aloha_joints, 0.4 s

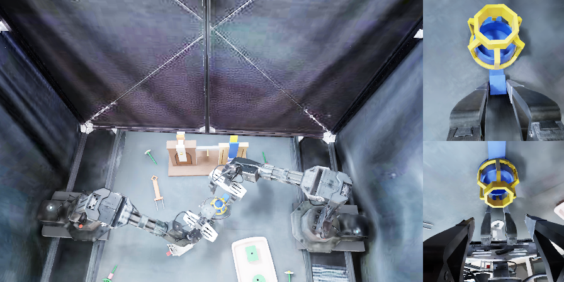R joints -23 10 16 23 61 93, 80 -69 110, -28 19 -94, -57 -82 0, 61. L joints -13 31 12 58 46 -111, 19 -29 17, 55 -38 -74, -56 -83 0, 19. Camera -240 -37 1267, 44 1 -90, 4 -100 1
[-0.223, 0.550, 0.205, 1.016, 0.808, -1.939, 0.31, -0.393, 0.166, 0.272, 0.394, 1.068, 1.616, 0.99]

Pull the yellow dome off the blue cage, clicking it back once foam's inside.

[-0.224, 0.553, 0.203, 1.008, 0.809, -1.934, 0.00, -0.386, 0.201, 0.315, 0.418, 0.988, 1.578, 1.00]
